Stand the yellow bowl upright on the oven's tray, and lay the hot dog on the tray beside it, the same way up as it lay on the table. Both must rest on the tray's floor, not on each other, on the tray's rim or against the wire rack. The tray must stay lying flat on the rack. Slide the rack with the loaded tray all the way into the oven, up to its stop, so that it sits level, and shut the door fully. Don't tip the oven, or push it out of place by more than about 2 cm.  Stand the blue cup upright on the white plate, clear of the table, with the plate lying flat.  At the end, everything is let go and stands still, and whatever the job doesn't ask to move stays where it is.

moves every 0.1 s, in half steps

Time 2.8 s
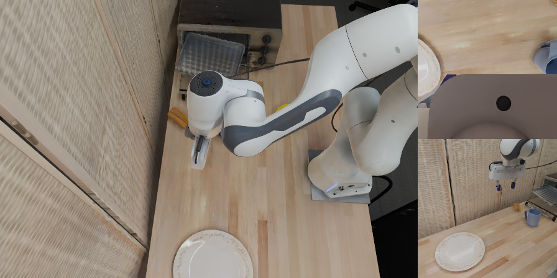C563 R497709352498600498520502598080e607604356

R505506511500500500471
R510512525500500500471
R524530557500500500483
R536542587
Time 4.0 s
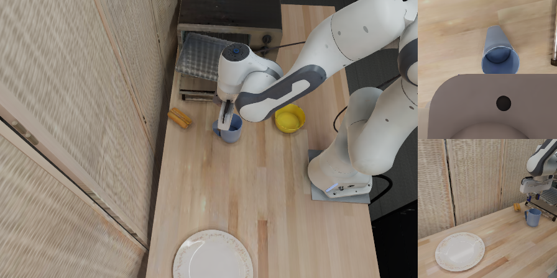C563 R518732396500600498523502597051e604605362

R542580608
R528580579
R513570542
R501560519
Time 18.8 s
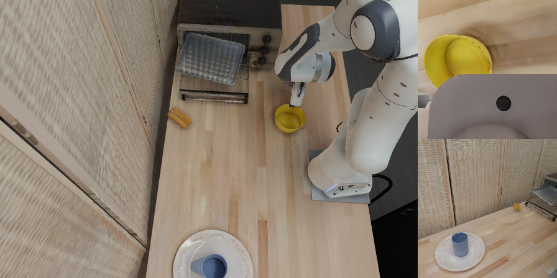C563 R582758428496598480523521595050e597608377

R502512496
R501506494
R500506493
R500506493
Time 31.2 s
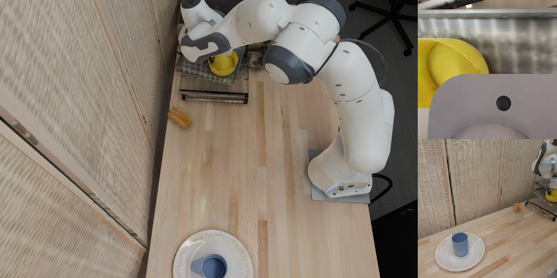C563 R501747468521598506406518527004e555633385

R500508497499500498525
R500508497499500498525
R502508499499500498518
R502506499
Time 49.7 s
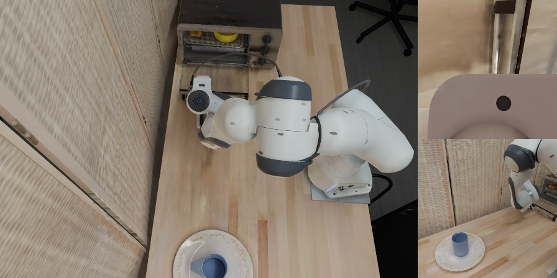C563 R494769432504584554501446584020e541648336

R506522518501506504500
R505516514501504504500
R505514511501504504500
R505512511
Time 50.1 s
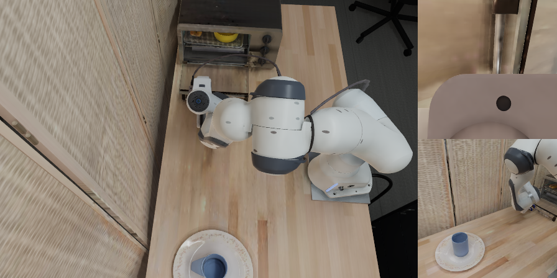C563 R494772434504584554502446584020e539651338

R507510512
R506504515
R507502517
R507498517
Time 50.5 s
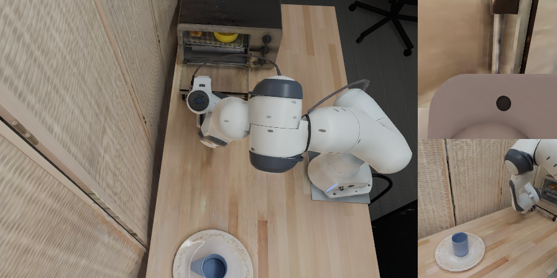C563 R494773435504584554503446584020e538652339

R507498517
R507498512
R507498510
R506496505
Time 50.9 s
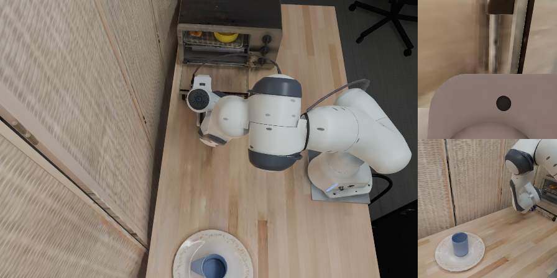C563 R494774437504584554504446584020e537652340

R509496506
R509496506
R509496506
R509496506
R509496506
R509496506
R509496506
R510480507
R509464509503500500500
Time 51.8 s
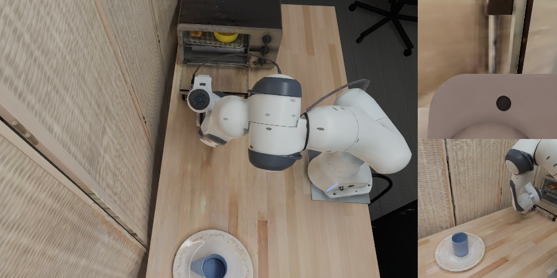C563 R494774437503584554504446584019e537652340

R510448510
R509432513504500499500
R509418516
R510410520504502499500
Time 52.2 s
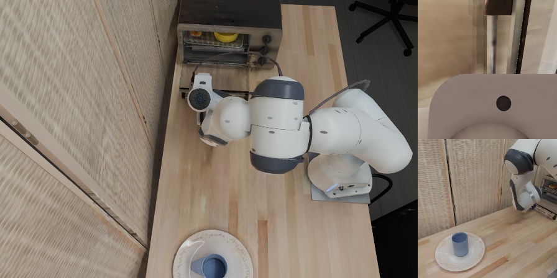C563 R494769437502582557504443582018e538651338

R509408523
R512410526
R511416529
R512420533
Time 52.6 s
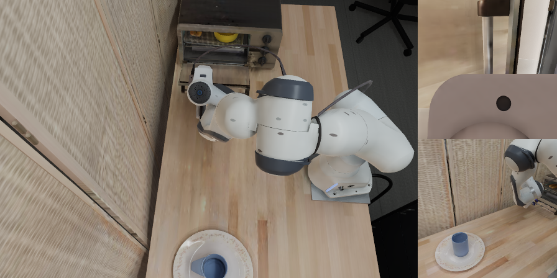C563 R494760439502581558506442581018e541647336

R513424535
R513430538
R515440534498498494500
R517450530498498494500
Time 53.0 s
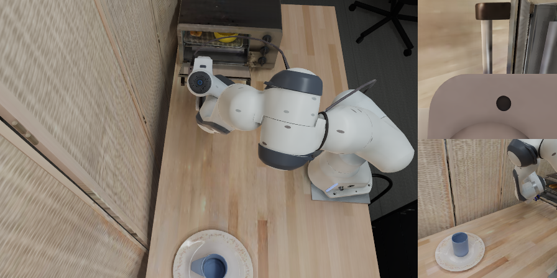C563 R493752444501581559506441581018e543643337

R517464523497500492500
R517476517495500494500
R515484511494500492500
R514486509494500492500
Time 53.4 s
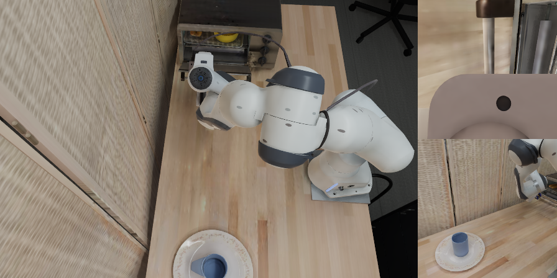C563 R494750446501580560507440580018e544642338

R513488508494498492482
R512488506492498493482
R511488505492500493490
R511488505494500495490
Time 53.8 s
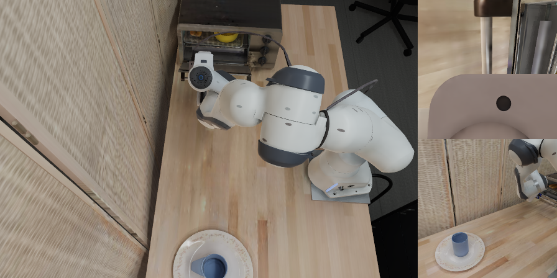C563 R494750447501580560505440580012e544641339

R511488505494502495490
R511488505494502495490
R511488505494502495490
R511488505494502495490
R511488505494502495490
R511488505494502495490
R511488505494502495490
R511488505494502495490
R511488505494502495490
R509476516488502494490
R507464527482502496490
R506448545475502496490
R505432561467502499490
R505424575463500500490
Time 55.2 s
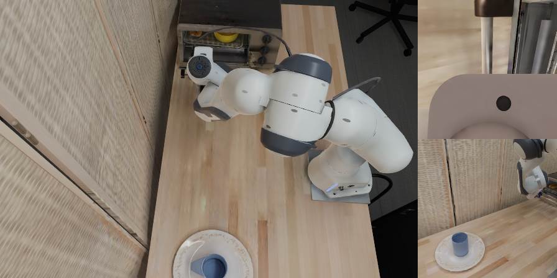C563 R495747449503585552505448585012e547636345

R505420585461500501490
R506420597461500501490
R507426604466500500490
R506436607468500501490
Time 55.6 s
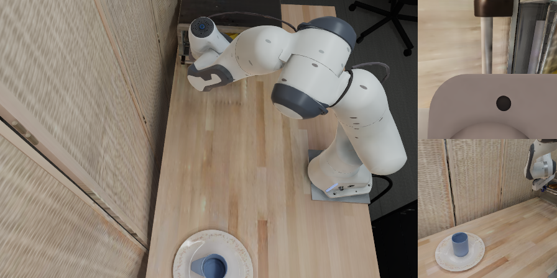C563 R495737458501594533505467594012e554626361

R507450604470500500490
R507466594469502498490
R506478582469502498490
R504490556478502497490
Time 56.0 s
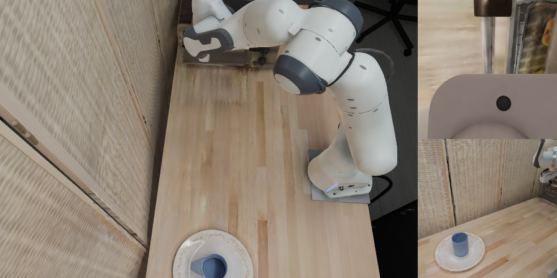C563 R496730471499598519505481598012e558625373

R504496546482502496490
R504498539484502495490
R502502533485502493490
R504502532485502493490
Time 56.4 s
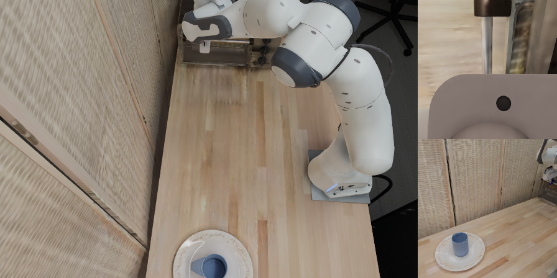C563 R496729476498599513505487599012e558627378

R503504528488502494490
R503506525491502494490
R503506525491502494490
R503506525491502494490
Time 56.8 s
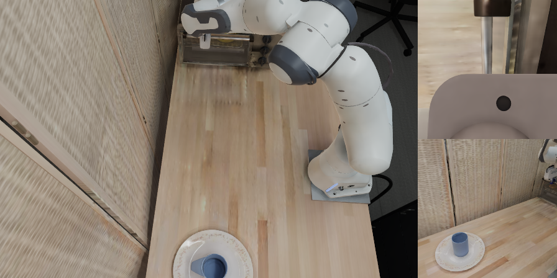C563 R496728479498600509505491599012e557629381

R503506528491500494490
R503506528491500494490
R503508528491500494490
R503508528492502493490
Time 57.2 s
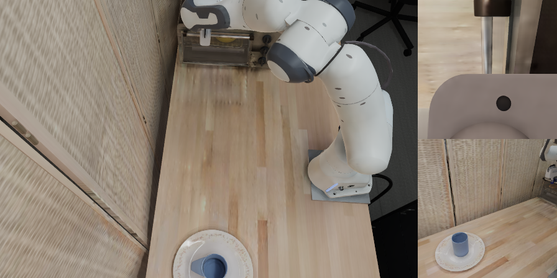C563 R496728481498600505505495600012e557630384

R503508528494502495490
R503508528
R501508529
R502508530
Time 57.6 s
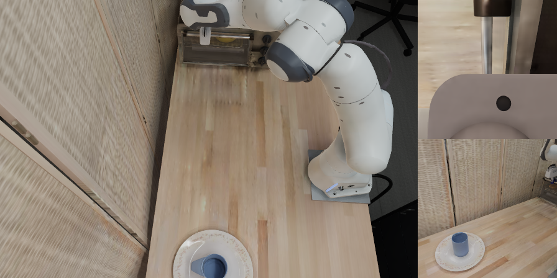C563 R496728481499600503505497600012e557631385

R502508530
R502508530
R502508530
R502508530
R501502522
R501498512
R499494506
R498492501
R498486501502500496514
R498482501502500496506
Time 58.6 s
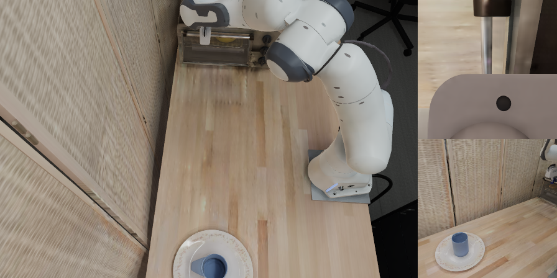C563 R496728481499600503505497600016e557631385

R498458501502500496517
R500434503502500496512
R498400484503500498509
R499368468
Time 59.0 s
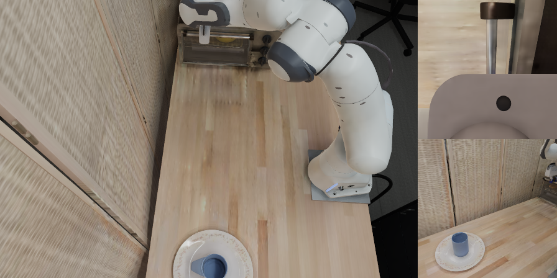C563 R496724480499600503505497600030e558629383

R501362450
R501376427
R505408422495502496500
R511438427494502495500
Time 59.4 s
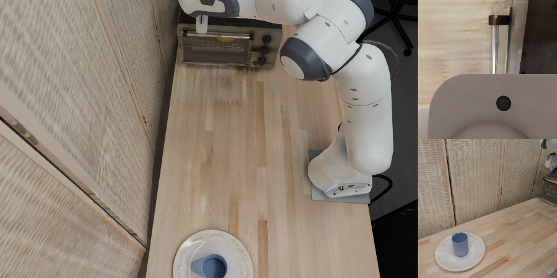C563 R493708476497600505505495600030e563623379

R517466445495502494500
R519482459497500492500
R519488469497500492500
R516486471497500492500
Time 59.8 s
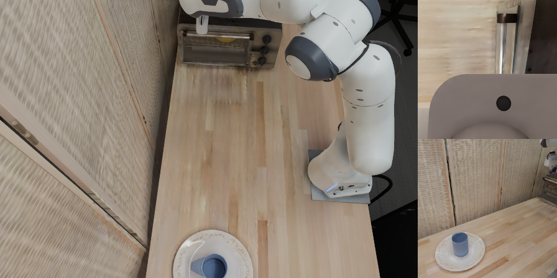C563 R494707473498600505505495600030e565621378

R513484473498502494500
R513482473498500494500
R511482475498500494500
R511482475498500494500
R511482475498500494500
R511482475498500494500
R511482475498500494500
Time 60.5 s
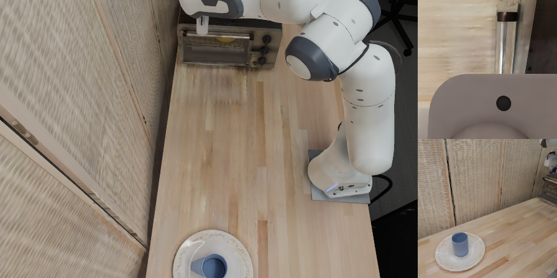C563 R494707473499600505505495600030e565621377

R510482473
R509486479
R508490487
R508496494
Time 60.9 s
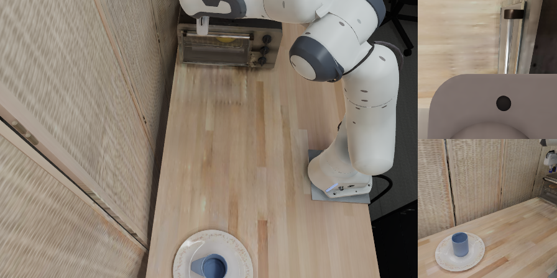C563 R495705470500600504505496600030e567619376

R506500498
R503500498
hold
hold
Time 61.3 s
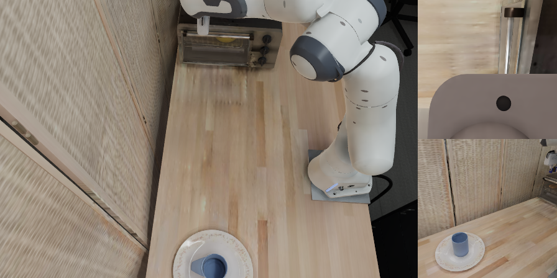C563 R495705470500600504505496600030e567619376

hold
hold
hold
hold
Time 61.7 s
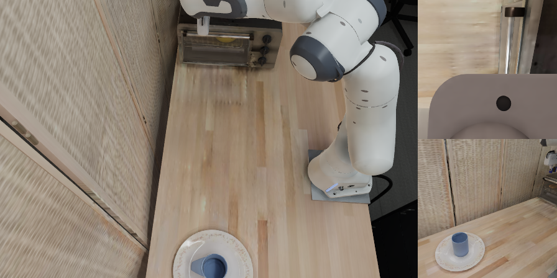C563 R495705470501600504505496600030e567619376

hold
hold
hold
hold
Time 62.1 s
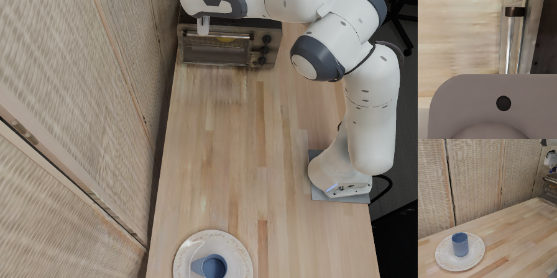C563 R496705470501600504505496600030e567619376

hold
hold
hold
hold
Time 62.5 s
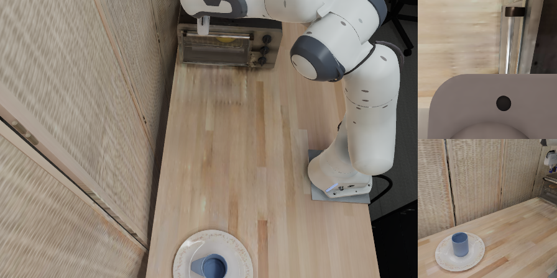C563 R496705470501600504505496600030e567619376

done
